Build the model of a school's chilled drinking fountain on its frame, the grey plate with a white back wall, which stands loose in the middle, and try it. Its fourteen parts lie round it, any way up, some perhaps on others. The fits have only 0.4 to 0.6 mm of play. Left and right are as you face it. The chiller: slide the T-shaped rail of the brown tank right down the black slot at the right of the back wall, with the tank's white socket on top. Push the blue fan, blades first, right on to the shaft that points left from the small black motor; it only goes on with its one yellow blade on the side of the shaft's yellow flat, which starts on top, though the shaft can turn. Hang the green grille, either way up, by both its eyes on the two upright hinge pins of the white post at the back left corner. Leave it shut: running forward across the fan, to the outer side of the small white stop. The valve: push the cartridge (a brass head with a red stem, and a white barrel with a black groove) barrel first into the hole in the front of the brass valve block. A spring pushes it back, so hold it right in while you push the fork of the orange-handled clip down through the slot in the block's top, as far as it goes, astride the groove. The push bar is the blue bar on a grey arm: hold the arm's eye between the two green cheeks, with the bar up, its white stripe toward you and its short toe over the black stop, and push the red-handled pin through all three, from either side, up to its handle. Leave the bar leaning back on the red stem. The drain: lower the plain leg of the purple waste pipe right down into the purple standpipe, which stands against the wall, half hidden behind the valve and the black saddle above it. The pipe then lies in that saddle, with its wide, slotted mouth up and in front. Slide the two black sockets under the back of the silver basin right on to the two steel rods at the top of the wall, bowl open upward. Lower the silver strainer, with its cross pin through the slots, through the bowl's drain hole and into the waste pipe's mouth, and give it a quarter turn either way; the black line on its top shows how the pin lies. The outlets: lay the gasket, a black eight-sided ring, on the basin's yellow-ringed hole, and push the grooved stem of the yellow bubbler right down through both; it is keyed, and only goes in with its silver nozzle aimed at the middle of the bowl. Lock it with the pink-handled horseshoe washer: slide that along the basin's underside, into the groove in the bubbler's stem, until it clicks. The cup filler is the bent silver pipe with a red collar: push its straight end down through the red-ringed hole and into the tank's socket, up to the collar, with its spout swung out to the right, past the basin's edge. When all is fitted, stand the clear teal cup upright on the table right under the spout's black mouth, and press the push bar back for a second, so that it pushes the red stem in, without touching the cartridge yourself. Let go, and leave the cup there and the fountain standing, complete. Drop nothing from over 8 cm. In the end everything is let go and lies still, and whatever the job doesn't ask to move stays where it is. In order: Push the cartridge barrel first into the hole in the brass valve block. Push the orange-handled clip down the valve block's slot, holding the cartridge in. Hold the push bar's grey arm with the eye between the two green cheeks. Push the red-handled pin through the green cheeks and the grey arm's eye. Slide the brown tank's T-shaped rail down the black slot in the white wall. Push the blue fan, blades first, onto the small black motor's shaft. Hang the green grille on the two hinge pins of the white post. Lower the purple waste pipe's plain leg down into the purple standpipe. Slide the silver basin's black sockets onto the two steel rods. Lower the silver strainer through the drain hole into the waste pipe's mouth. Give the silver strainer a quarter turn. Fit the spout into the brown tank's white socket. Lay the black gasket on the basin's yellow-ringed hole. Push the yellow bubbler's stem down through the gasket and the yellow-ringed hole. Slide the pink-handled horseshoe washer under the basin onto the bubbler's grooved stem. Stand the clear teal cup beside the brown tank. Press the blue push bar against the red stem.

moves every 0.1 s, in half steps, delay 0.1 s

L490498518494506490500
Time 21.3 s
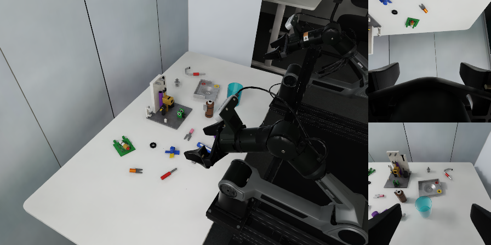C543 R582638507424552539546500589100 L503634376424550541450494414100

L477496536486512480500
L462502557481518472490
L454504571482522469490
L444514579485522467479
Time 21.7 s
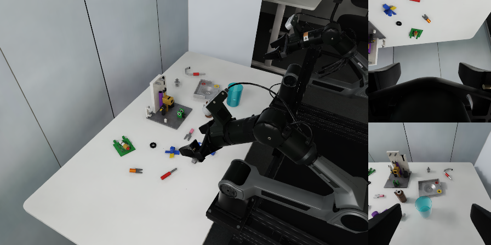C543 R582638507424552539546500589100 L499636381433564539445493417093

L439522582485520467484
L432530582488518468479
L425534581489514469486
L419540580493512472482
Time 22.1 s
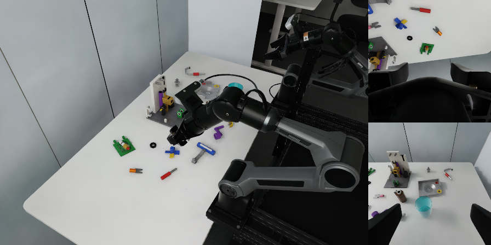C543 R582638507424552539546500589100 L490642393453580537435497424066

L414544578493508476488
L408552577494506478484
L404556577495504480489
L399566577498504480488
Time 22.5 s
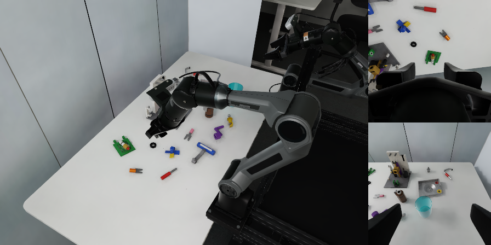C543 R582638507424552539546500589100 L476651404469589533432503427045

L398574578497504483492
L396584579498504485500
L399592580498504485500
L403600580497504488500
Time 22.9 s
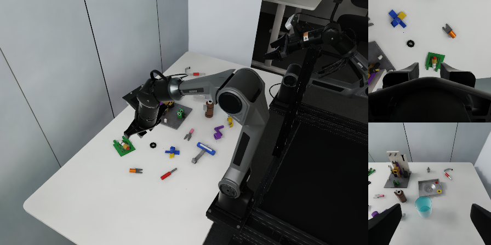C543 R582638507424552539546500589100 L460665416482594529430509429035

L408606580498504489500
L419604575499502491500
L431600573500504493500
L448584565
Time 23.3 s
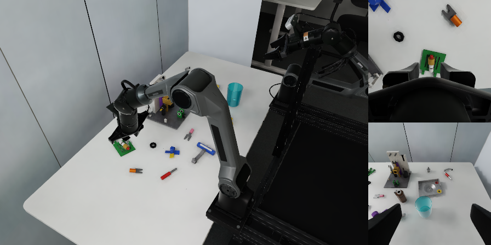C543 R582638507424552539546500589100 L446684427489596527430512430035

L459572556
L472552544
L481536534503502501500
L491518524
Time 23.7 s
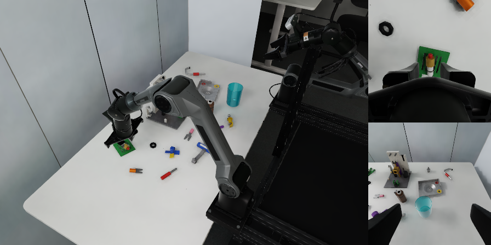C543 R582638507424552539546500589100 L440697434492596526430513430035

L494504517
L496498514
L496498514
L498498513
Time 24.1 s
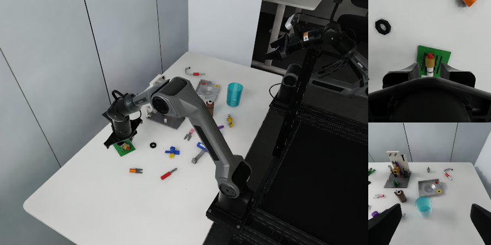C543 R582638507424552539546500589100 L439698435492596526429513431035

L498498513
L499498510
L499498505
hold
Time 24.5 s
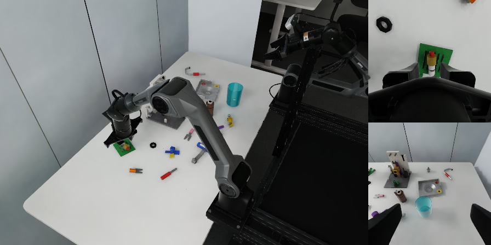C543 R582638507424552539546500589100 L439698436492596527429513431035

hold
hold
L497516502
L495528503
L493534504
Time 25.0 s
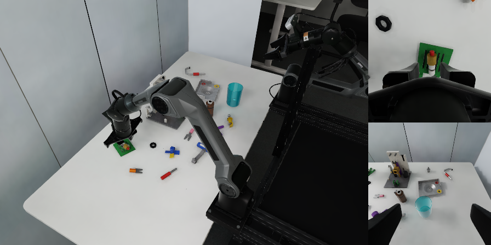C543 R582638507424552539546500589100 L438699436491596527429513431035

L497524502
L498518504
L498514504
L498516504
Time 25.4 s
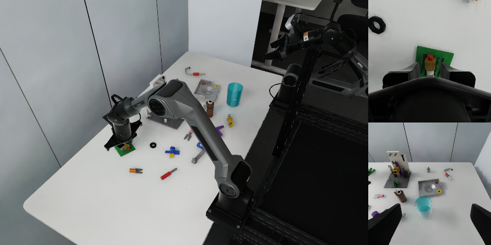C543 R582638507424552539546500589100 L438704437492596527429513431035

L499514503
L499514503
L499516503
L499512503
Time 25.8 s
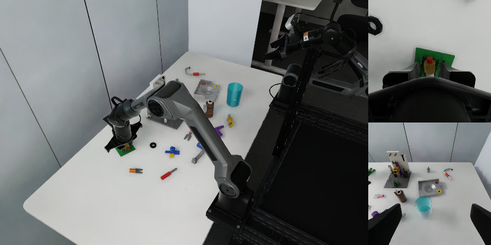C543 R582638507424552539546500589100 L438706437491596527429513431035

L501508502
hold
L500500500499500503466
L500500500498500501466
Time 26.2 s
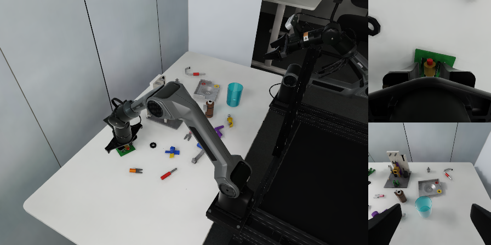C543 R582638507424552539546500589100 L437707438491596528429513431027

L502500499500500500481
L502500496500500500484
L502500496500500500484
L501500497500500500484
L502500496
L502500496
hold
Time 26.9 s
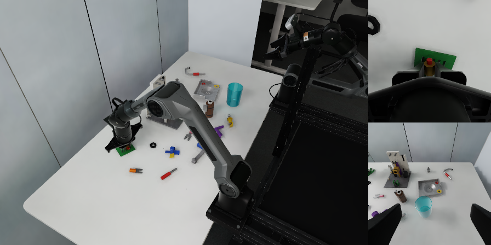C543 R582638507424552539546500589100 L437707438490596528429513431018

hold
hold
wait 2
R484490493499490491500 L502484499
R467482487499480482500 L503466501499502498490
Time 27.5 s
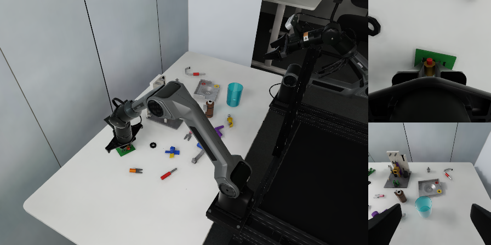C543 R582638507424552539546500589100 L438707438491596528429513431017

R445470481498468476500 L506458503
R431462480497460474500 L507454508
R416460484497458474500 L519454524498496501490
R408462485496454477500 L533454541498494501490
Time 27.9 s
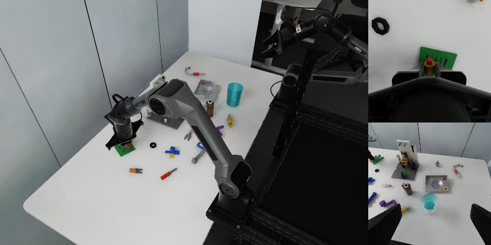C543 R576636505427563528534497594100 L439703438492596528429514431017

R397468491493454481500 L563456568500490500490
R393472495491454484500 L589460580499486498490
R386480504491456489500 L609466587501484497490
R385488505490456492500 L617470589501482497490
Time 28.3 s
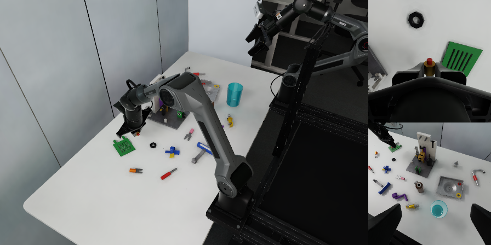C543 R558631503434575504505500600100 L450696449491596527433514427017

R382500511489458493500 L619472585504480500490
R377508516486460496500 L620474587507480500490
R375520520486462499500 L621478584510480501490
R376530522485464502500 L623482583511480498490
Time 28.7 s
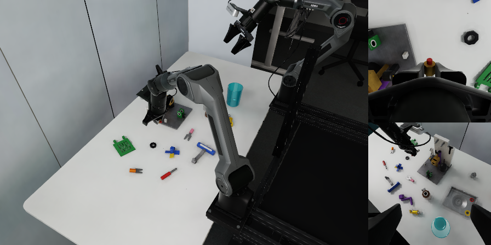C543 R538633505441579482482509598100 L471692462490596526441516421017

R378542525485466506500 L611488579512482497490
R378550529484470509500 L602492575512484497490
R382562532484472512500 L577494568513486499490
R387568533485476514500 L559498565512490500490
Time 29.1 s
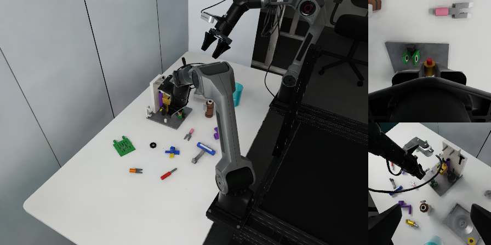C543 R519643509446576463464519591100 L491692474490595530450521416017

R404566530487482514500 L532500558510492501490
R419560529489486513500 L514502552508494502490
R440544524493490511500 L494498541506496503490
R454532520494492510500 L480496530
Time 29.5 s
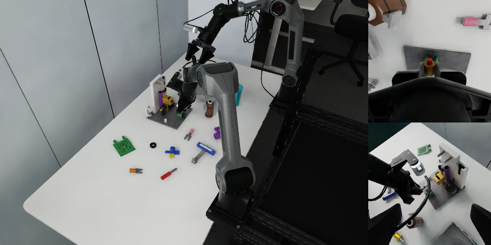C543 R504656513448570451454525585100 L497693481489594532454524414017

R473512513498496508500 L475496524
R484500509500498507500 L474496520
R491492505 L481498511
R491492505 L488498507
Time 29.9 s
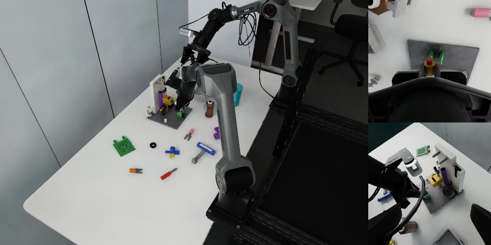C543 R501660514447568449452525584100 L495692485488593534455526415017

R492492507 L493498504
R494492506 L494498506
R496494505 L494498506
R497498502 L494498506
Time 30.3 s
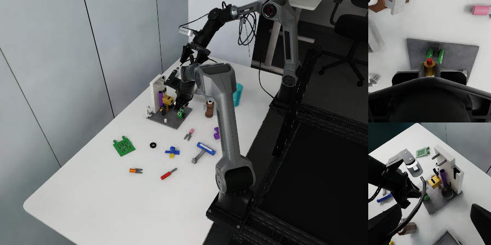C543 R500659515446567449451525584100 L494692485488593534454525415017

L495498503
L497498502
hold
hold
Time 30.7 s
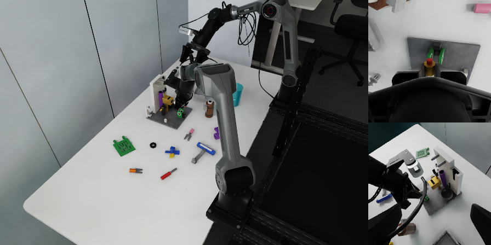C543 R499659515446567449451524584100 L494692485488593534454525415017

hold
L496500500
L494500501
L492498502
L490496503
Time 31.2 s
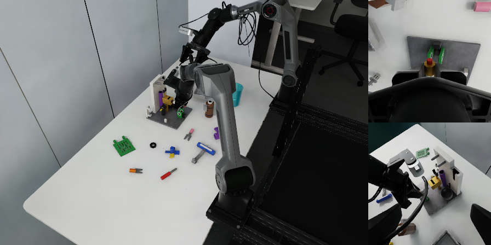C543 R499659515446567449451524584100 L493692485488593534454525415017

L491498505
L491498505
L495500503
hold
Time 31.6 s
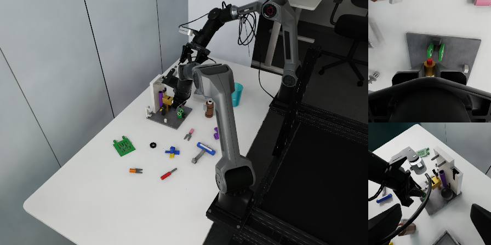C543 R499659515446567449451524584100 L492692486487593534454525415017

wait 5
L498498501
hold
L497498502
L497500502
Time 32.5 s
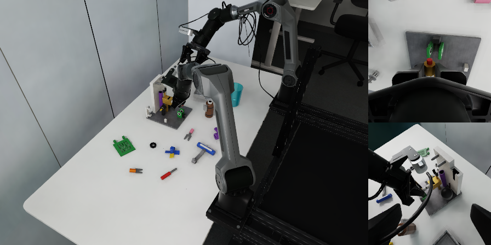C543 R499659515446567449451524584100 L491692486487593534454525415017

L495500503
L493500504
L491500505
L493500504
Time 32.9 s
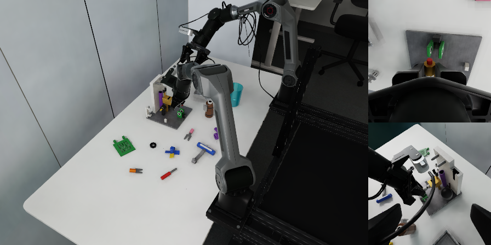C543 R499659515446567449451524584100 L490692487487593534454525415017

hold
hold
hold
hold
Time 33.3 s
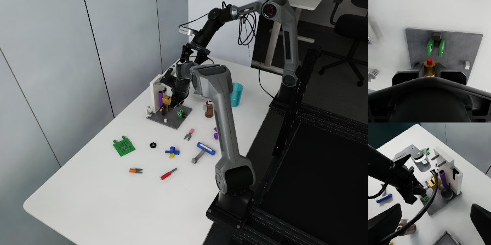C543 R499659515446567449451524584100 L490692487487593534454525415017

L495500503
L490500506
L486500508
L485500506
L485500506
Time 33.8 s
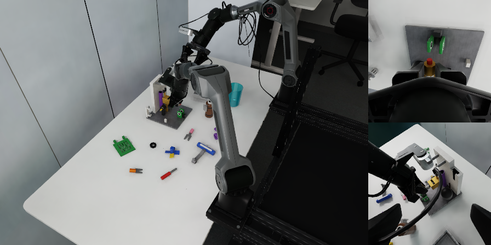C543 R499659515446567449451524584100 L488692488487593534454525415017

L486500508
L491500505
hold
L495498503503500501490
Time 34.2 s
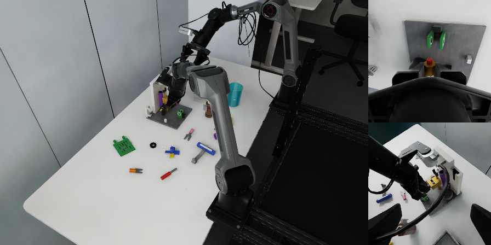C543 R499659515446567449451524584100 L486692489488593534454525415017

L490494503
L489492504504498502490
L487492505
L487492505
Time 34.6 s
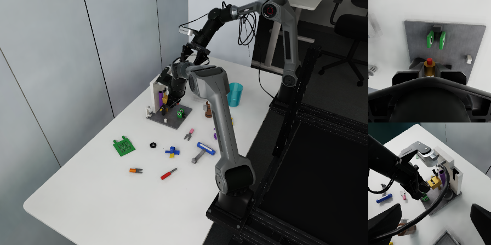C543 R499659515446567449451524584100 L486692489488593534454525415017

L487492505
L493494504
L499498503503500501490
L504500502
L504500502
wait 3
L503500501500500500514
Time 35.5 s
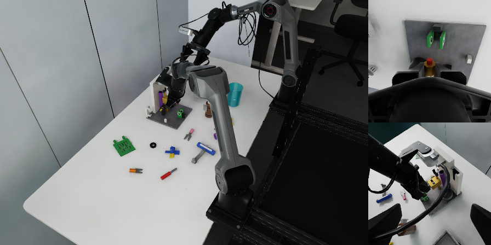C543 R499659515446567449451524584100 L486692489488593534454525415017

L503502501499500498510
L501502502499500498507
hold
hold
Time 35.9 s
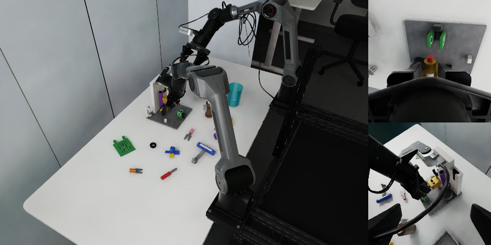C543 R499659515446567449451524584100 L486692489488593534454525415027

hold
hold
L503502498
L502502496
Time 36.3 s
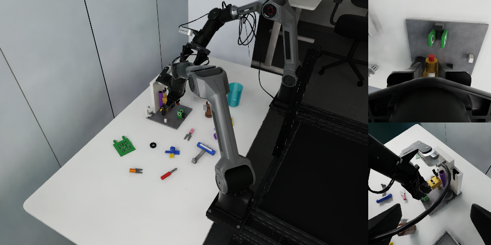C543 R499659515446567449451524584100 L486692490488593535454526415027

L502502496
hold
hold
hold
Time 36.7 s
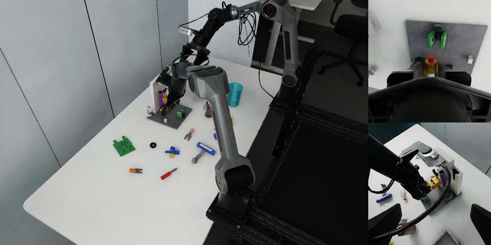C543 R499659515446567449451524584100 L486692490488593534454526415027

L503484494
L505468488
L506454483
L506444478
L498454469499498498500
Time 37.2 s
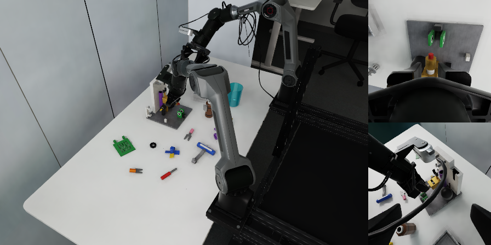C543 R499659515446567449451524584100 L486688488488593534454525415027

L488466460497496499500
L467484431492490498500
L447494408489486497500
L429506379484482496500
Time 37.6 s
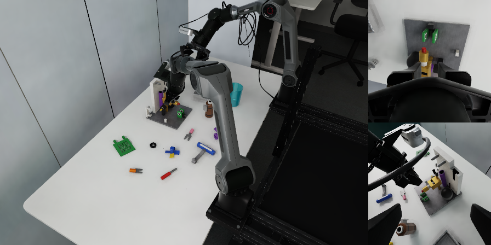C543 R499659515446567449451524584100 L484682481488594532458524413027

L419512362481480495500
L419518353480478493500
L421522349481476491500
L428526350481474488500
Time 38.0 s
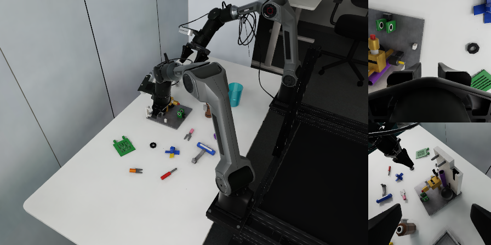C543 R499659515446567449451524584100 L470684459488597521470516406027

L432528348481474488500
L436530347482474485500
L440530345481472483500
L446532356483472482500
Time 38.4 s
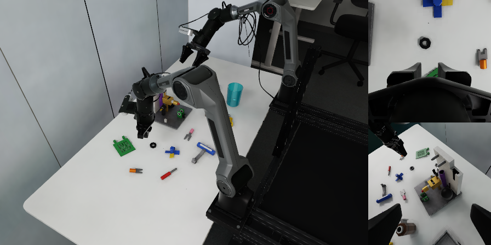C543 R499659515446567449451524584100 L458689435493599509487508401027

L454536365484474481500
L465544388487478482500
L473548409491482484500
L482542446494490490500
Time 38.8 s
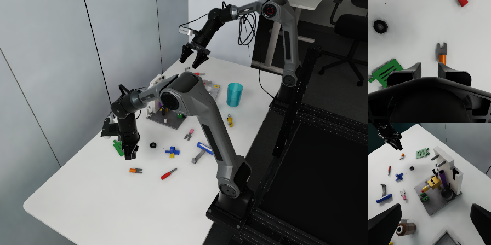C543 R499659515446567449451524584100 L449694414501600501504501400027

L488536472497496495500
L495522491
L496510498
L497504499
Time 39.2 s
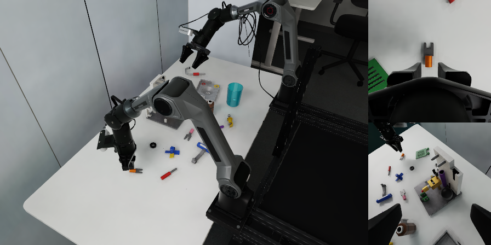C543 R499659515446567449451524584100 L448700408506600499507498400027

L497502502
hold
hold
hold
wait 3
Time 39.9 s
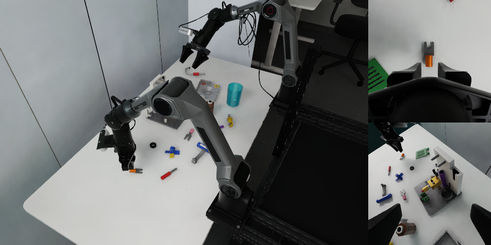C543 R499659515446567449451524584100 L447700409505600499507499400027

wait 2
L502516499
L500530500
L502536499
L503528498
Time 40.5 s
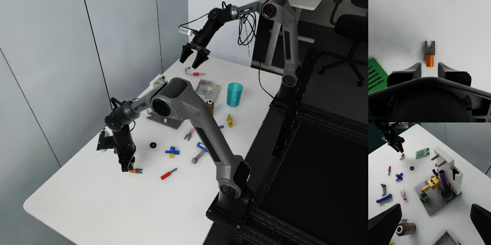C543 R499659515446567449451524584100 L447702409504600499507499400027

L505524497
L507522496
L507522496
L508520498
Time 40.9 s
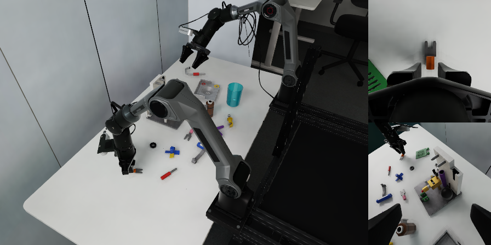C543 R499659515446567449451524584100 L446706409504600500507499400027

L508520498
L508520498
L510516497
L510512497
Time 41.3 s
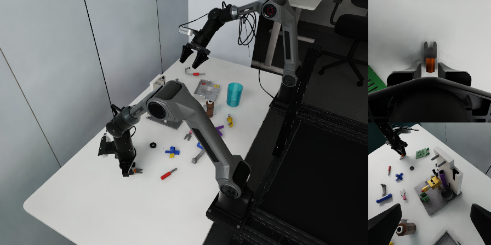C543 R499659515446567449451524584100 L446709409504600500507499400027

L509506495
L507504496499498498474
L507504496499498498474
L508504498499498498487
